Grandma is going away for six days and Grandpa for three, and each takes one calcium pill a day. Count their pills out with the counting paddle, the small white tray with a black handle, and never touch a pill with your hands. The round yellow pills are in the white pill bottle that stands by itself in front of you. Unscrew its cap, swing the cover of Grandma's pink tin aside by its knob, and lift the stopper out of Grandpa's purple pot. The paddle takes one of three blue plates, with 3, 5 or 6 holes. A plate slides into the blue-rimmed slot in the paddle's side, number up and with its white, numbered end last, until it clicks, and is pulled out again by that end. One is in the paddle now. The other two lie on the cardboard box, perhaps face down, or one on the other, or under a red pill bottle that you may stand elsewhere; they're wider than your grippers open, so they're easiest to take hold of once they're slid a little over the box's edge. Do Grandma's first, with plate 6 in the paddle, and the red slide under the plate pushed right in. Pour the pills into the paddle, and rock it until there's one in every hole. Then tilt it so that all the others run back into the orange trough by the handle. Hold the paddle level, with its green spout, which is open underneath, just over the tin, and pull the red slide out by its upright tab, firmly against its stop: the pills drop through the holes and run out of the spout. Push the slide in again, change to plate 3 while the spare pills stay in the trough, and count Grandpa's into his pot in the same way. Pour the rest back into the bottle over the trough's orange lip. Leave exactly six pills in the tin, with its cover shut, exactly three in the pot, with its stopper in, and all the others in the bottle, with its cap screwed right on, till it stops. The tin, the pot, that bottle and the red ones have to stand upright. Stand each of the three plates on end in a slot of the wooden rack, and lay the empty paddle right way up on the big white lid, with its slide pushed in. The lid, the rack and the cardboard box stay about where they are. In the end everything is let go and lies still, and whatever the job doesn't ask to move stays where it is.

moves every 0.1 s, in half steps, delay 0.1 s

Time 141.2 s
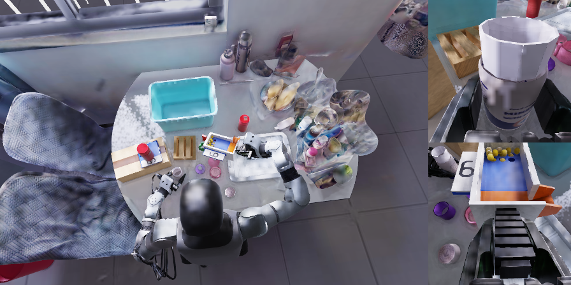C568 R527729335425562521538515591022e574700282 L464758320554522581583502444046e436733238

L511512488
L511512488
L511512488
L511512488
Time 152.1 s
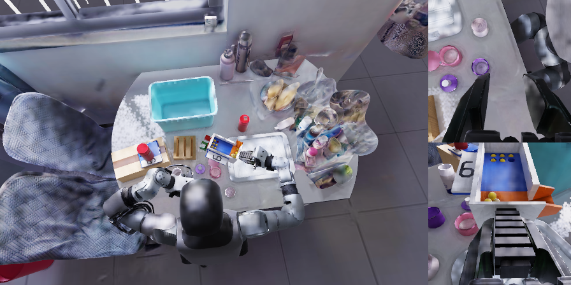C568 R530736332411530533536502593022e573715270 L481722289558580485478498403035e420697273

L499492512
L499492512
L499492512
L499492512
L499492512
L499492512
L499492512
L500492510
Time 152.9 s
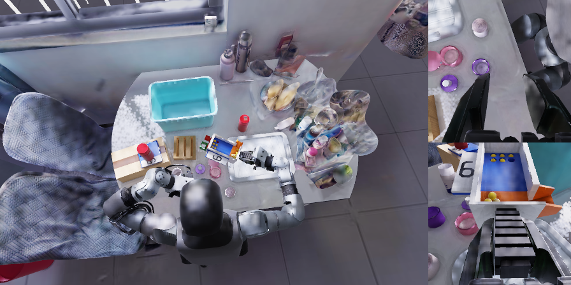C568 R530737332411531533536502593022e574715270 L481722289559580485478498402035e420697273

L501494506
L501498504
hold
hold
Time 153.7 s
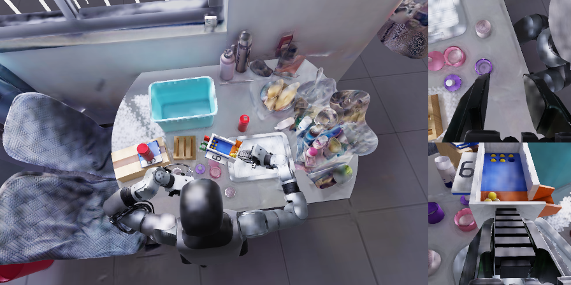C568 R529734333415542532535501593022e575710272 L481721290559580487479500402035e420696273

R483468504482502463490
R487472503482502463490
R491480502483504467490
R497488503483506469490
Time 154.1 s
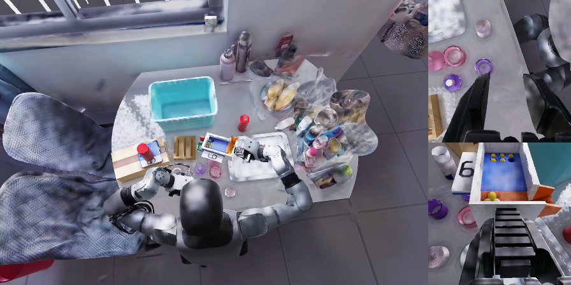C568 R525727334426561527534500594022e575700279 L481721290559580487479499402035e420696273

R499494504486506474490
R503496505489506479490
R505500505491506479490
R502496509493504480490
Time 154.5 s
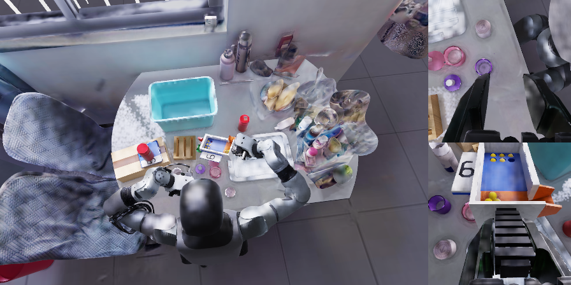C568 R523725334435573523535502594022e573696285 L481721290559580487479499402035e420696273

R502496511494504484490
R505498512493506488490
R516506512493510502490
R521510513495510513490
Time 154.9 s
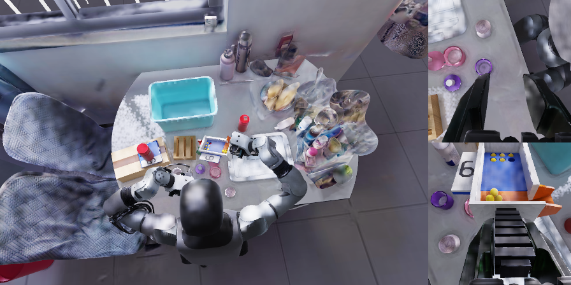C568 R521724333441578518534504594022e570694289 L481721290559580487479499402035e420697273

R522508512498508524490
R515496514504506528490
R509488514505504520490
R509488514504504517490
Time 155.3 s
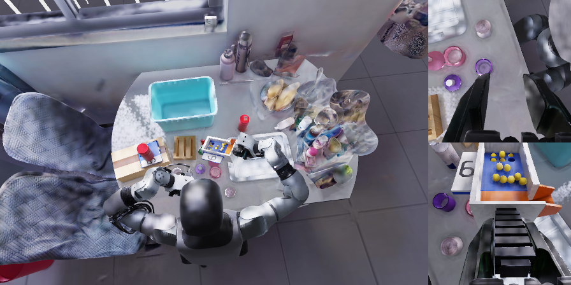C568 R525729333433572517538513592022e572697286 L481721290559580487479499402035e420697273

R511490513504504519490
R512496509502504519490
R508494508511504515490
R503492505516500512490
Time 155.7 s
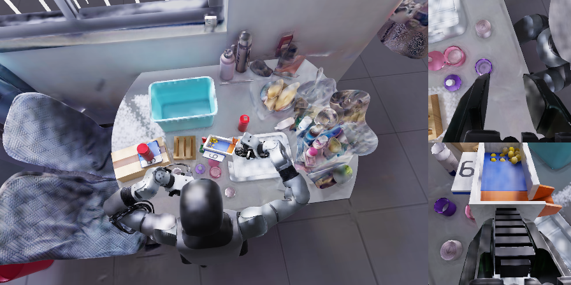C568 R527730334427566519538517591022e574699283 L481721290559580487479499402035e420697273

R503492505515500508490
R502486507519500505490
R501488504522500503490
R501490502520500503490
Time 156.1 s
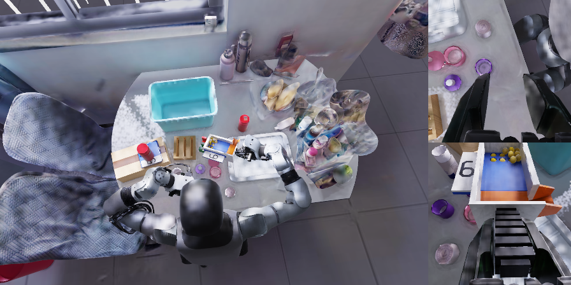C568 R527731333425562523538512592022e575701280 L481721290559580487479499402035e420697273

R501486506520498503490
R502486507522498503490
R505490505520500501490
R505492505522500501490
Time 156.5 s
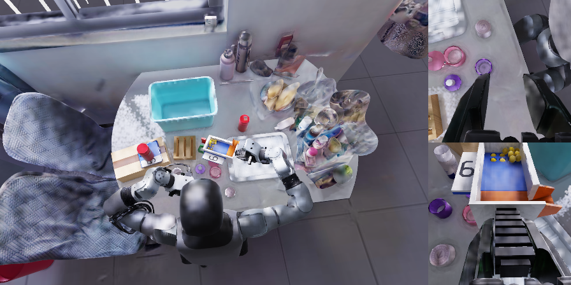C568 R527731332423558526536506593022e576702276 L481721290559580487479499402035e420697273

R504492507522500501490
R504492507520498501490
R503488511508500500490
R503486515498502501490
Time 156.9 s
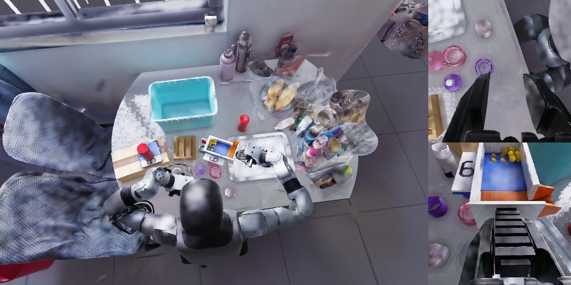C568 R527732331422555530535499593022e577703273 L481721290559580487479499402035e420697273

R505490514492502500490
R508498510485504501490
R506498508483504502490
R506498510485504501490
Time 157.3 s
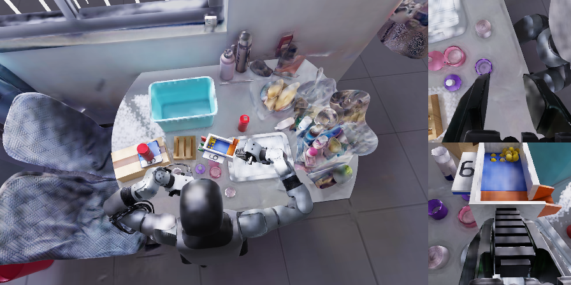C568 R527730333422556528536503593022e576702276 L481721290559580487479499402035e420697273

R507500506492504500490
R505500503
R505498503
R503494505
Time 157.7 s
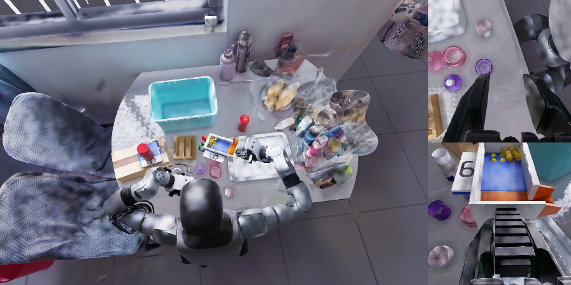C568 R527731333422557526537508593022e576702277 L481721290559580487479499402035e420697273

R503494505
R503494505
R505494505
R504494507
R504494507
R504494507
R504494507
R504494507
R504494507
R504494507
R505496505
R503496503
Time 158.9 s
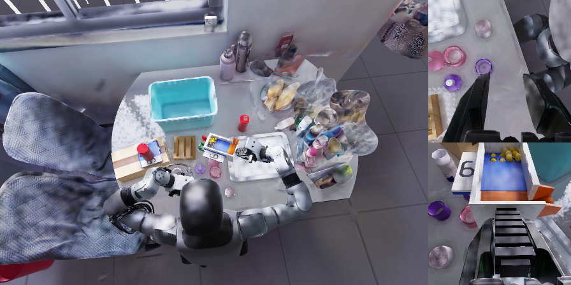C568 R527730333422557526537508592022e576702277 L481721290559580487479499402035e420697273

R501496502
R501496502
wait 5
R501498502498500501490
R501500504493500504490
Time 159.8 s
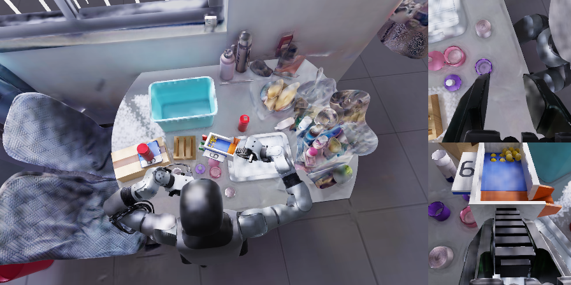C568 R527730334422557527537508592022e576702277 L481721290559580487479499402035e420697273

R504506501496500507490
R503516495500500508490
R504516493506498510490
R500508498512498511490
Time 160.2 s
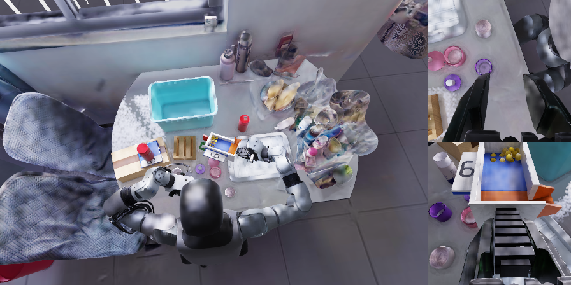C568 R528731334420554526538511592022e576703277 L481721290559580487479499402035e420697273

R500506498512500511490
R501508496510500509490
R500506498512500509490
R500506498512498509490
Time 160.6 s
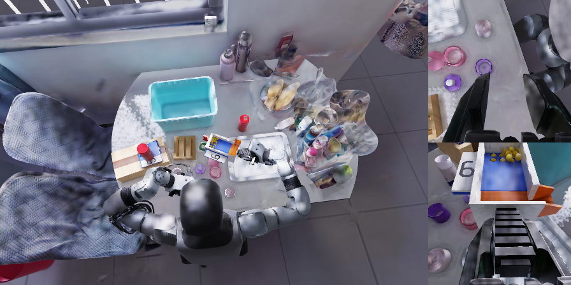C568 R529733333417548529537508593022e576706274 L481721290559580487479499402035e420697273

R501512496516500512490
R501516494517502514490
R500520492522502520490
R501518494524502520490
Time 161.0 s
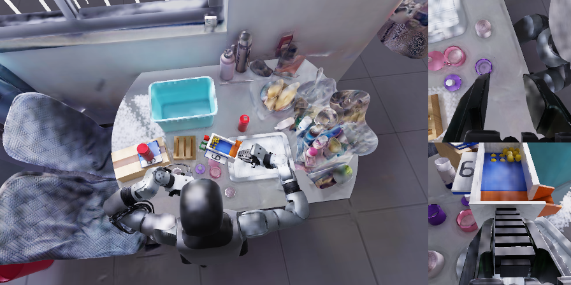C568 R529735332414539533537503593022e575711271 L481721290559580487479499402035e420697273

R499512496519500513490
R499512494518500511490
R498514491518500513490
R498518489517502514490
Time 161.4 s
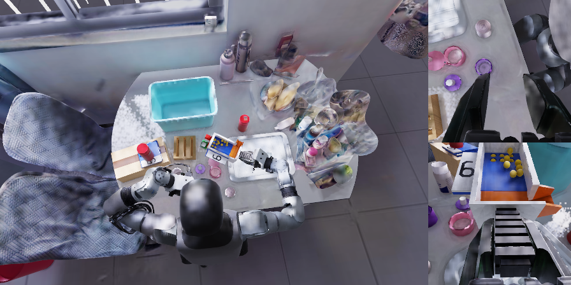C568 R530738332412527539539495592022e573717268 L481721290559580487479499402035e420697273

R500518492513500515490
R499516494509498514490
R498512493503498511490
R497506495494494507490
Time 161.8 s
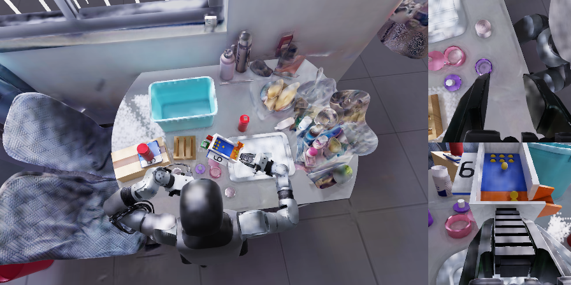C568 R531740332410517541540492591022e570722267 L481721290559580487479499402035e420697273

R494500499484492506490
R495498503477490509490
R496500501473490510490
R495504497480492507490
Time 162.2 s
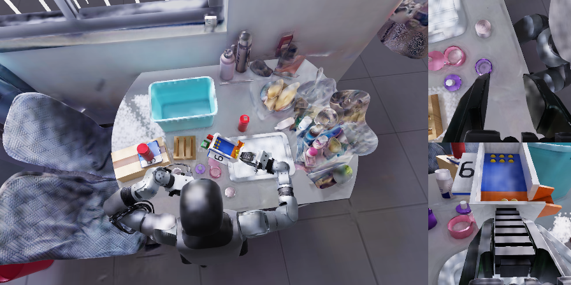C568 R531740333409517537537499593022e570721270 L481721290559580487479499402035e420697273

R495502497483494504490
R493500496484494500490
R491492496489496493490
R490490491495500488490
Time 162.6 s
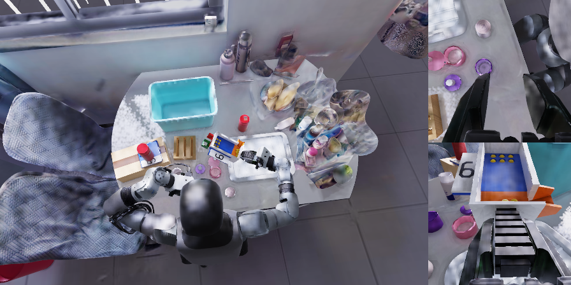C568 R532739334408520533535507593022e570719272 L481721290559580487479499402035e420697273

R484486488502500484490
R486486488504502484490
R487488493504500491490
R491494496
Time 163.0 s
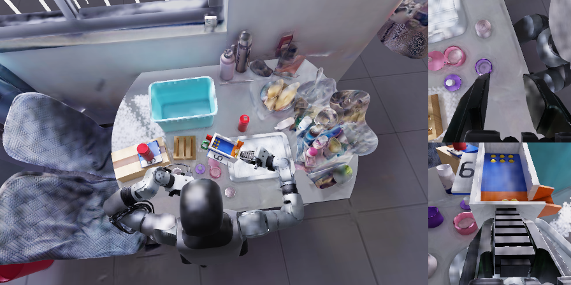C568 R531737333411529534536502593022e573716270 L481721290559580487479499402035e420697273

R493500496
R495502497
R495500497
R495502497
R495502497
R495502497
R495502497
R495502497
R495500497
R497502495
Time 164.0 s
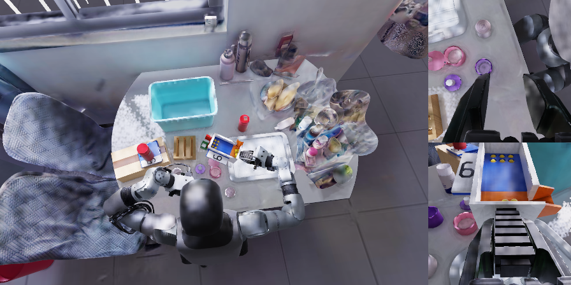C568 R530737333411530534536501593022e574715270 L481721290559580487479499402035e420697273

R497502495
R499502498
R499502498
R499502498
R499502498
R499502498
R497502497
R499502498
R499502498
R499502498
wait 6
R508506492 L502500511
R515512487499496498490 L505502524498502500500
R522514485499494498490 L507502532
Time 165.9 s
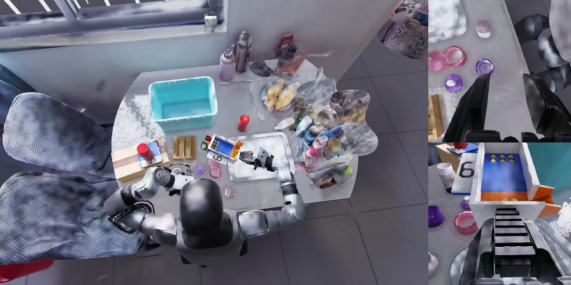C568 R531738331411530534536503593022e574715269 L481721291559579487479500402035e420697274

R524514485501494496490 L506504534496502499500
R525516483501494496490 L506506534
R525518483501494496490 L506506534496500499500
R524514487501494496490 L505504530
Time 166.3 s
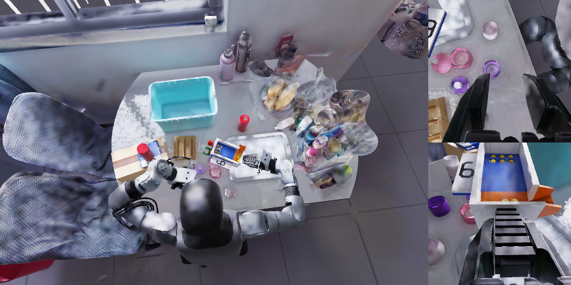C568 R534741328410531530532503595022e574715268 L483722296560578484478498403035e423698279

R524514485501494494490 L507506531498502500500
R525514481499494494490 L509508531
R526514479499494494490 L513508532500504502500e513492522
R528514480500494492490 L511508531e514490520
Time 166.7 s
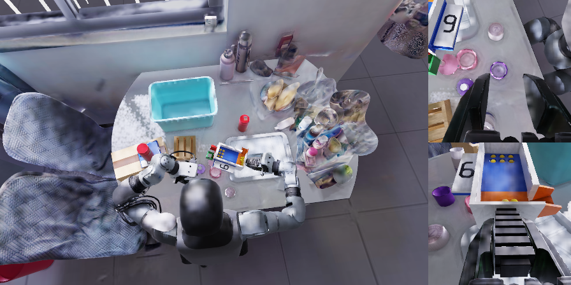C568 R538743326409533526528502596022e574716268 L484723302560578482477496403035e425699283

R528514480500494492490 L511510530
R528516480498494491490 L512514528498502501500
R525514483498496493490e508484500 L512508528
R525514481498498491490e512480495 L512508528500502500500
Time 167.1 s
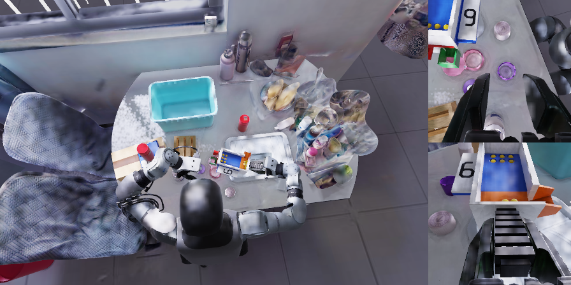C568 R542745322410536523525501597022e574715267 L486725307559578481476494403035e428698286

R524512477496500493490 L512510528500502500500
R522510477497502495490 L514512528501504502500e516492518
R526510478498502493490 L516512529e518488519
R526508479499502494490 L516512527
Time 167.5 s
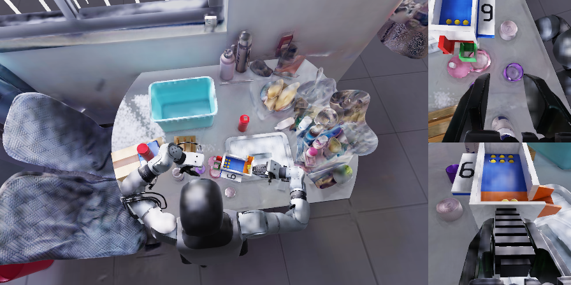C568 R545748318411540521524502597022e576713265 L489727311558579480475493403035e431699290

R529506480499502494490 L519514523
R525506481498502493490e508480492 L515510524502502500500
R517502490e509478498 L514510526
R509502496 L517510525
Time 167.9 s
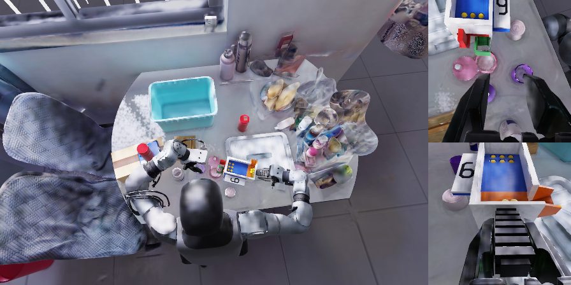C568 R549748315413544521523501597022e576712264 L491730315557579478474492404035e435699293

R502504499 L519510525
R504504499 L519510525506502501500e521492515
R504502499 L519510525506502501500e519490513
R504502499 L517510523
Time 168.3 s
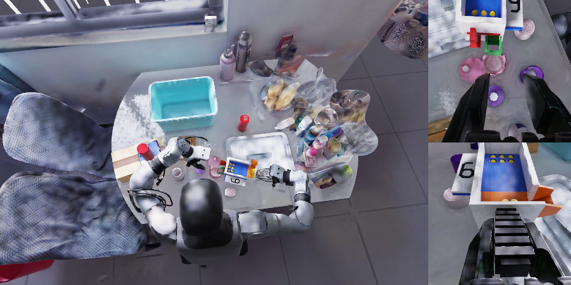C568 R549749314413544521523501597022e577710264 L494733320556580479474493404035e438700295

R504502499 L519510517
R504502499 L513502514
R504502499e505486505 L511502513506502499500
R504502499e504484507 L513502515507502498500
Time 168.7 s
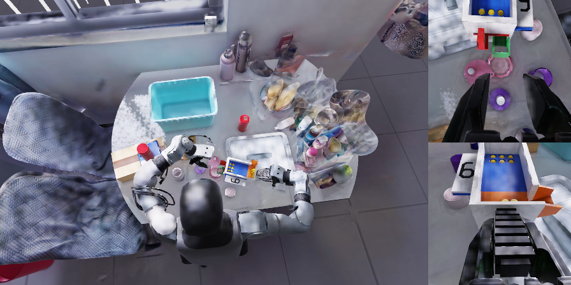C568 R550749314413544521524501597022e577710264 L496736322556580479474492404035e441700297

R504502499 L515504514507502498500
L513504514
R504502501 L512504511505500497500
L512502511
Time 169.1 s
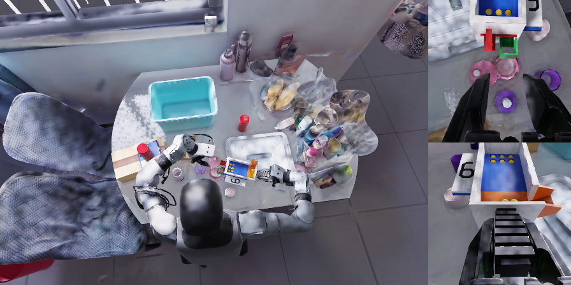C568 R550749314413544521524502597022e577708265 L498738324556580480474494404035e443701298

R504500501 L512502509
L512500509
L510500509504500499500e503492503
L509500506e501490502
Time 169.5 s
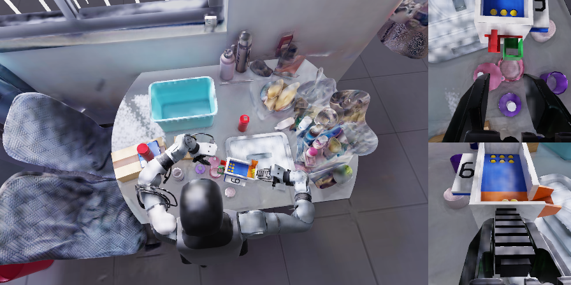C568 R550749314413544521524501597022e577708265 L499739326557580482475495403035e444702298

L509498504
L509496504
Re502488507 L511494505503502495500
Re502488507 L513494505505502495500
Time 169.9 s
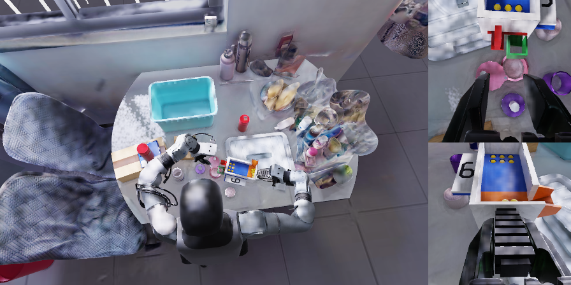C568 R550749314413544521524501597022e578708265 L499741327556581483476496403035e445701299

L513496505505502497500
L513496505
L511498507
L509498506505500497500
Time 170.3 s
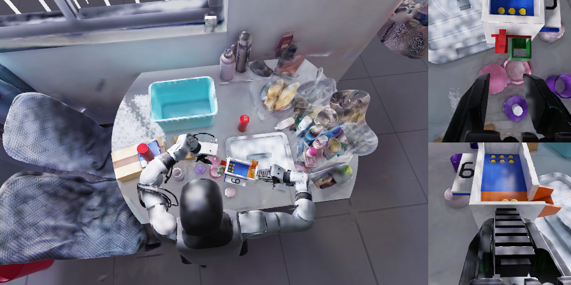C568 R550749314413544521524502597022e578707265 L501741328557580483476497403035e446702299

L509496506
L507494504
L506492501
L506492501
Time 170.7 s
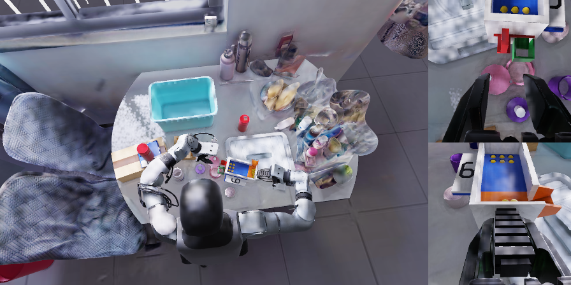C568 R550749314413544521524502597022e578707265 L501742328558580484477498403035e446702299

L506492501
L506490501
L506490499
L506490499
L506490499
L506492501
L506492501
L506492501
L506490499
L506490499
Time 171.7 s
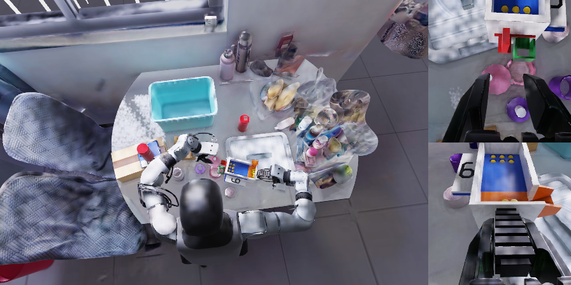C568 R550749314413544521524502597022e578707265 L501742329558580485477498403035e447702299

L506490499
L506490499
L506492499
L506490499
L506490499
L506492499
L506490501
L506490501
L506490499
L506490499
L506490499
L504490501
L504490501
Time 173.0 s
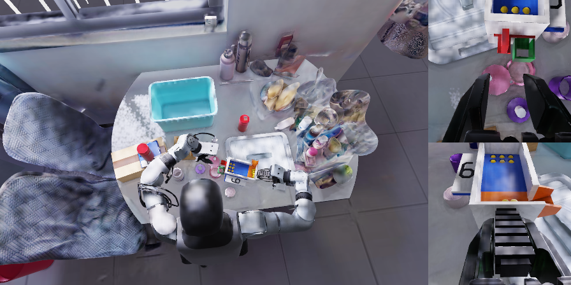C568 R550749314413544521524502597022e578707266 L501742328558580485477498403035e447702299

R489506502 L511500498
R478510505 L517508498
R479510503 L517506498
R475514500 L517508498
R473514502 L517512498
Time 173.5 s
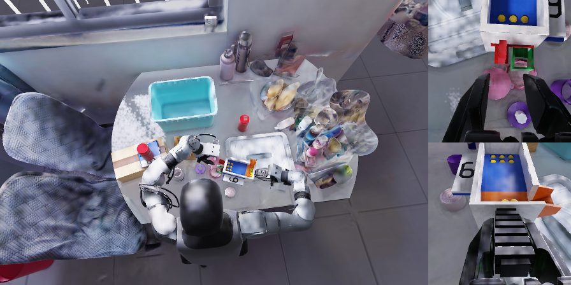C568 R548750315413544522525501597022e578707266 L503744328558580484477498403035e447703299

R477512501 L515508497
R488508499 L515508497500504498500
R495504497 L519512498
R497502497 L524518495
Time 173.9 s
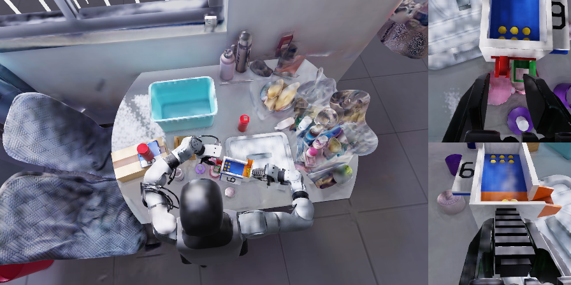C568 R545751316413545522525501597022e578707266 L505747327558580484476498403035e449705299

R497502497 L521518497
R499504498 L515508499504502499466
R497504497 L508500500502502499466
L505494497500504498480
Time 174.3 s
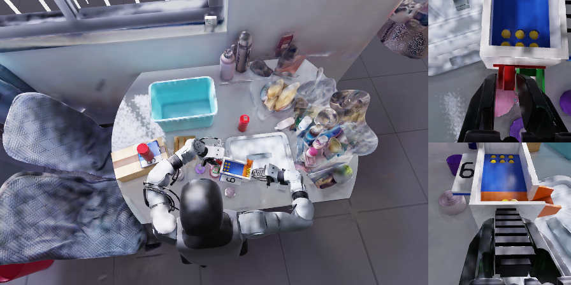C568 R545751315413544521524502597022e577707266 L508751327558580485476498403019e451707300

L505494497500504498483
L505494495500504498483
L505492495500504498483
L494492499
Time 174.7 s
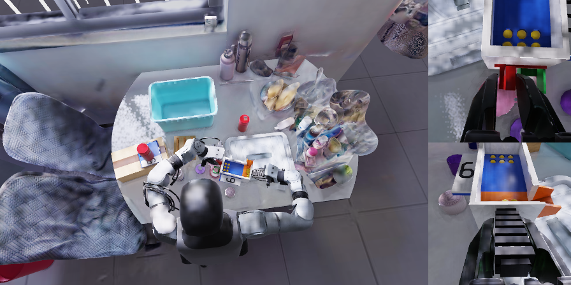C568 R545751315413544521524502597022e577707266 L507751327558580485476498403018e451707299

L485492503
L485492501
L485492503
L485490503
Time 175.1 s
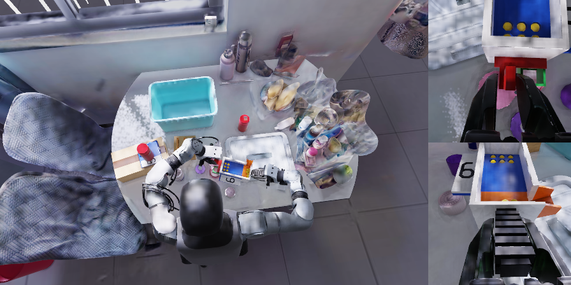C568 R544751315413544521524502597022e577708266 L505751328558580485476499403018e450707299

L483490502
L485490501
L485490501
L487490501
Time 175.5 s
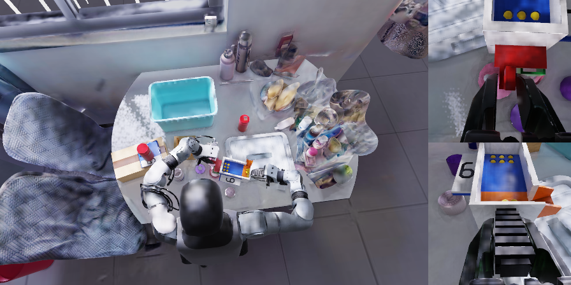C568 R544751315413544521524502597022e577708266 L501751329558580484476498403018e448707299

L489490502
L491490502
L491490502
L492490500
